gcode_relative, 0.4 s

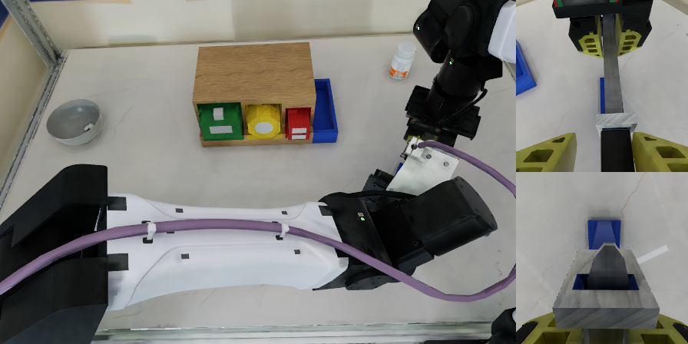R 323 -246 120, 1 -1 -100, -49 -87 0, 15. L 222 -179 155, 74 -42 -53, -51 -86 -4, 35. Camera -41 14 619, 54 4 -84, -1 -100 -5

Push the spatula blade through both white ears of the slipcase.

T1 G91 G1 X-0.6 Y-1.7 Z0.2 A-0.7 B0.0 C0.7 S0.0
T2 G91 G1 X-3.7 Y1.6 Z12.3 A0.3 B0.1 C-0.3 S36.3
